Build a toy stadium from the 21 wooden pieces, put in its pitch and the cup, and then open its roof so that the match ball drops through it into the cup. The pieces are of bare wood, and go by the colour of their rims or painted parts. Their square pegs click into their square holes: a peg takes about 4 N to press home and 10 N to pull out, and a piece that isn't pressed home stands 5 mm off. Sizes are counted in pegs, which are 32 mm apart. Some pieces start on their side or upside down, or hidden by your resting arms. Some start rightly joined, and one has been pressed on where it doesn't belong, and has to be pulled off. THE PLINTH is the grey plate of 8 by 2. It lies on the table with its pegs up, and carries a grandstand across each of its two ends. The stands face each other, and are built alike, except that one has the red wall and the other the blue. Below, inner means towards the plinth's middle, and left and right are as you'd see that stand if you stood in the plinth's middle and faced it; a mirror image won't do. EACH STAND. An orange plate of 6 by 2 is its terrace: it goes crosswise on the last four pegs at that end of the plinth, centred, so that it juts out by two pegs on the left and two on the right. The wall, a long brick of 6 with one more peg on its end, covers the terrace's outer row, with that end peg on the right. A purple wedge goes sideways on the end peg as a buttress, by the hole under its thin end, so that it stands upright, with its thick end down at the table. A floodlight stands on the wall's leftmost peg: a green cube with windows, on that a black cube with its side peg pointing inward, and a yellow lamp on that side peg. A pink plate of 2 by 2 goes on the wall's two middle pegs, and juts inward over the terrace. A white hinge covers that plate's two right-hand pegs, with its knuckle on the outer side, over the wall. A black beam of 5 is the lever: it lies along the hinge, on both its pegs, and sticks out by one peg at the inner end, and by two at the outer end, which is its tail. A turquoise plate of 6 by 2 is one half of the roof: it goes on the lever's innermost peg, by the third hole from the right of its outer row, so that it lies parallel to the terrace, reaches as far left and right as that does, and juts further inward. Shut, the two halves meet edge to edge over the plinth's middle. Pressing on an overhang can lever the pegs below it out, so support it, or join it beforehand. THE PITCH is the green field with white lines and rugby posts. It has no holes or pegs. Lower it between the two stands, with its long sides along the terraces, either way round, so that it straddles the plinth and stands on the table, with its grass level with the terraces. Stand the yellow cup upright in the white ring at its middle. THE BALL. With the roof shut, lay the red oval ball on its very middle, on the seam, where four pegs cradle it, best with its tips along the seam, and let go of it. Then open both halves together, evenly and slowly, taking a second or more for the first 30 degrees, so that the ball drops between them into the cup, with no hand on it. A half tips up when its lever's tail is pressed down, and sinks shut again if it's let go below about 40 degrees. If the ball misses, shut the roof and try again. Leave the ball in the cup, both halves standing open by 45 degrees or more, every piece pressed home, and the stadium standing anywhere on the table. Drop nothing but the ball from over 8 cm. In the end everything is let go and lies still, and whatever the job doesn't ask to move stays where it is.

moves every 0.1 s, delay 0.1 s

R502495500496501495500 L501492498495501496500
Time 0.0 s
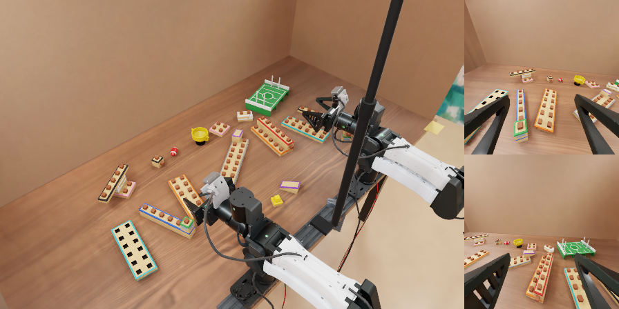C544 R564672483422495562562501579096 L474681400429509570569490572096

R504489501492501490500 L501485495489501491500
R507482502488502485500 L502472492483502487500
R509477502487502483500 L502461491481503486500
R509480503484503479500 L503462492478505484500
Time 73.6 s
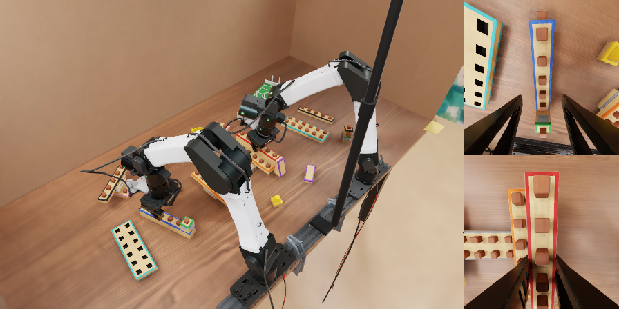C544 R522713474485597521571496570031 L447713402500600500547500589058

R501504498
R500502498
hold
hold
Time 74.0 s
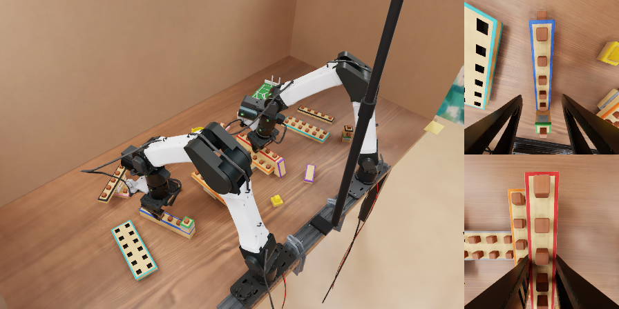C544 R522714474486597520571496570031 L447713402500600500547500589058

hold
R500503500
R500505501
R511515497498500495490
R523523493497500490490
R527525492496500488490
R538532487495499484490
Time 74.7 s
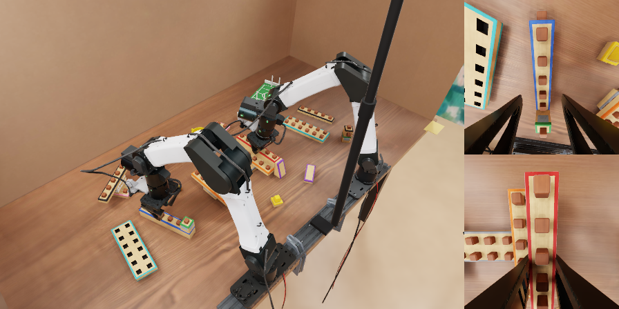C544 R522715474486597520571496570031 L447713402500600500547500589058

R548540482494498480490
R549541481494498479490
R560548481492499475490
R560548482492499475490
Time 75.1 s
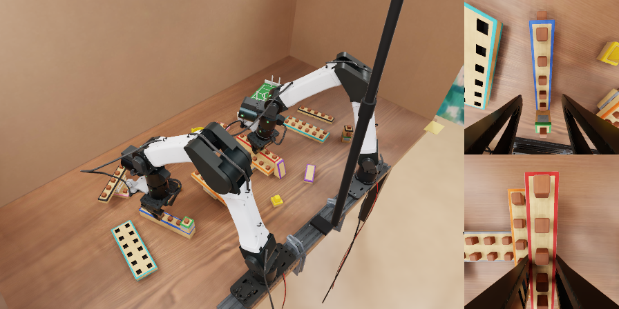C544 R522715474486597520572496570031 L447713402500600500547500589058

R560547482492499475490
R560547481492499475490
R559547481492499475490
R559547481492499475490
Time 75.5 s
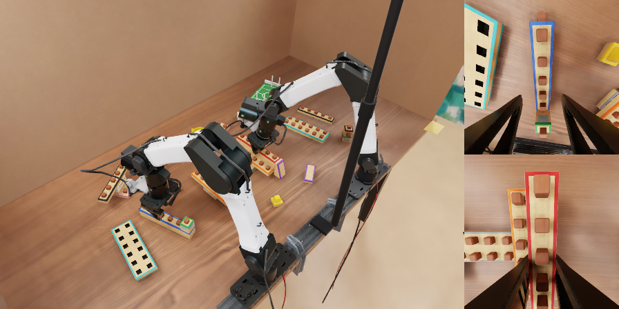C544 R522715474485597520572496570031 L447712402499600500547500589058

R560547482492499475490
R560547482492499475490
R559547481492499474490
R559547481492499474490
R559547482492499474490
R559547482492499474490
R559547482492499474490
R559547482492499474490
R500500500500500500490
hold
R504504499
R506505498
R506505498
R517514495497500492490
R528524491495500487490
R531527490495500486490
R542535484494499481490
R554543479493499476490
R560547477492499474490
R558546478492499474490
R558545478492499474490
R558545478492499475490
R558545478492499475490
R558545478492499474490
R558545478492499474490
R558545478492499475490
R557545478492499475490
R558545478492499474490
R558545478492499474490
R558545478492499475490
R558545478492499475490
R558545478492499475490
R500500500500500500490
hold
R504503498
R506504498
R517514494497500492490
R529523491495500487490
R534528489494500484490
R546535484493499479490
R557543480491499475490
R557542480492499475490
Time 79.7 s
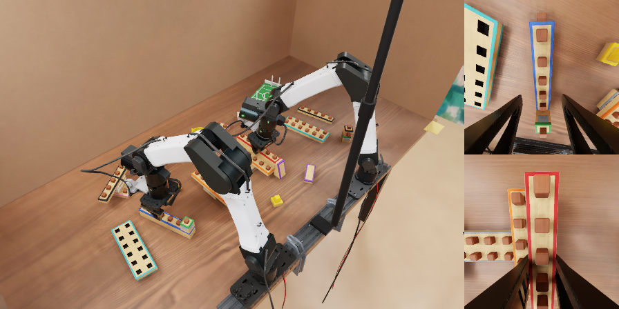C544 R523715473485597520572496569031 L447712402499600500547500589058

R566548477491499471490
R566548477491499472490
R565547478491499472490
R565547478491499472490
R565547478491499472490
R565547478491499472490
R565547478491499472490
R565547478491499472490
R565547478491499472490
R565547478491499472490
R565547478491499472490
R565547478491499472490
R565547478491499472490
R565547478491499472490
R500500500500500500490
hold
R505504498
R506504498
R518513494497500492490
R530522491495500486490
R538529488494500483490
R549536483492499478490
R561544478491499473490
R560543479491499474490
R557542481491499475490
R557542481492499475490
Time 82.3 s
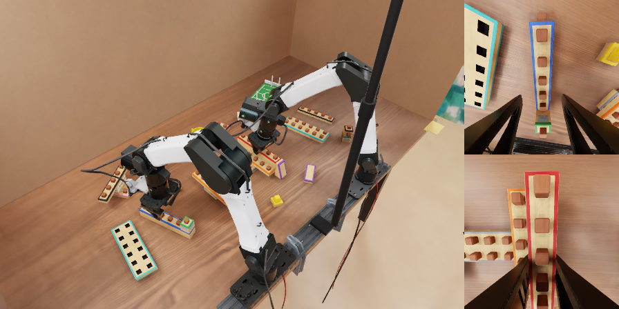C544 R523715473486597520572496569031 L447712402499600500547500589058

R557542481492499475490
R557541481491499475490
R557542481491499475490
R557542481492499475490
R557541481492499475490
R557542481492499475490
R557542481492499475490
R557541481492499475490
R557541481492499475490
R557542481492499475490
R500500500500500500490
hold
R504503499
R506504498
R503495499500500499490
R500487500
R499485501
R498484502
R496486503
R495487502501500503490
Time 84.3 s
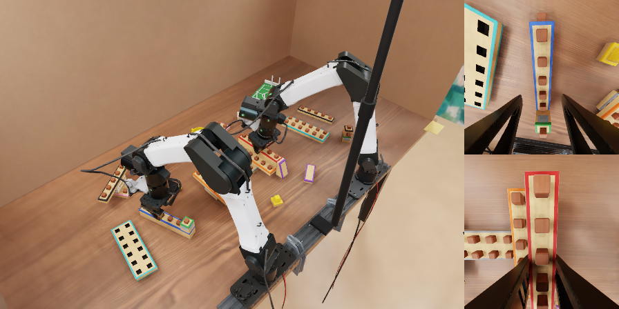C544 R524714473489598518572496569031 L447712402499600500547500589058

R495488502501500503490
R495488502501500503490
R496488501501500503490
R496488501501500503490
R495488502501500503490
R496489502501500503490
R496490501501500503490
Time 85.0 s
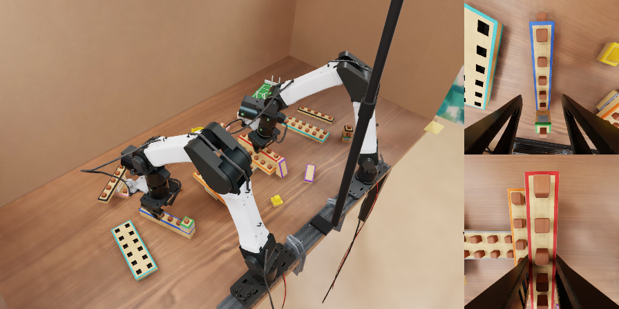C544 R524713473488598518572496569031 L447712402499600500547500589058

R499494501
R500498501
R501500500
hold
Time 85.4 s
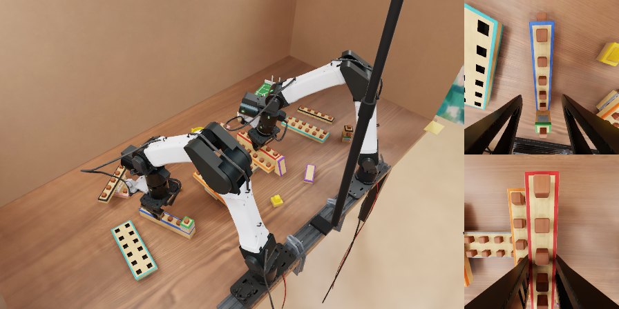C544 R523711473486597519572497569031 L447712402499600500547500589058

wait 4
R503502500
R505503499
R506505499
R508508499
R508511498
R507513498
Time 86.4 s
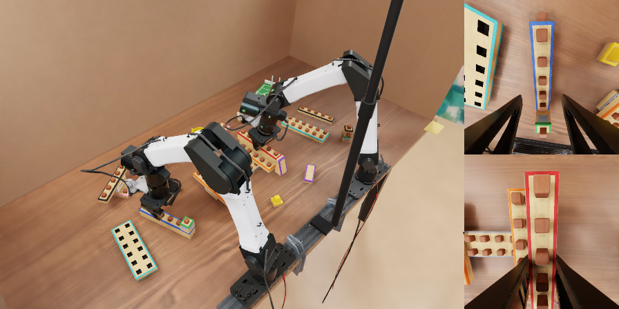C544 R523710473485597519572497569031 L447712402499600500547500589058

R505510499
R505509499
R506509499
R506509499
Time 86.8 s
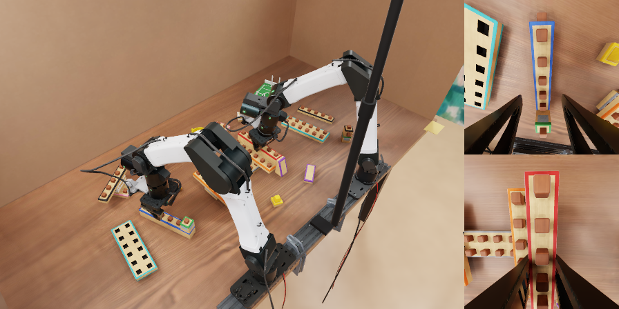C544 R523711473485597519572498569031 L447712402499600500547500589058

R506509499
R505507499
R502504500
R501503500
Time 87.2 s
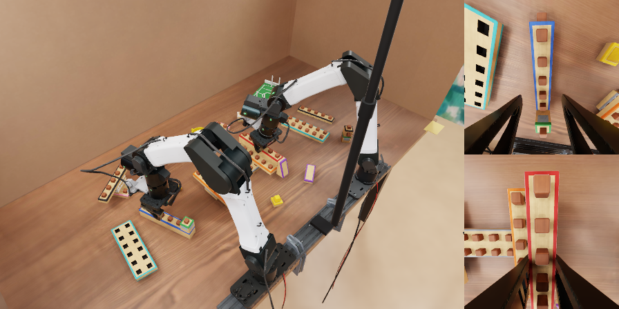C544 R525713472486597519572497569031 L447712402499600500547500589058

R501502500
R501502500
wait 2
R499502500
R499503501
R499504501
R499505500
